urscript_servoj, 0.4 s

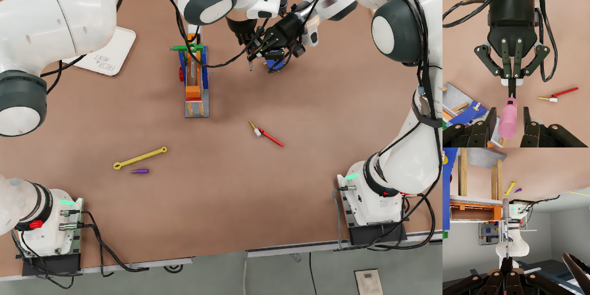R joints 42 21 -30 -125 77 81 32, 368 -161 250, -49 85 -18, -87 -50 0, 3. L joints -53 30 -12 -76 8 115 -6, 356 -140 323, 9 -16 -98, -87 -50 0, 38. Camera -210 -24 1088, 33 -2 -94, -9 -100 -1
servoj([0.7286, 0.3662, -0.5178, -2.1841, 1.3431, 1.4090, 0.5559]) # right
rq_move(247) # right
servoj([-0.9325, 0.5175, -0.2136, -1.3209, 0.1401, 2.0093, -0.1132]) # left
rq_move(146) # left

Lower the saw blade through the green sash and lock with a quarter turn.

servoj([0.7297, 0.3662, -0.5186, -2.1841, 1.3431, 1.4090, 0.5559]) # right
rq_move(255) # right
servoj([-0.9350, 0.5255, -0.2136, -1.3049, 0.1473, 2.0031, -0.1142]) # left
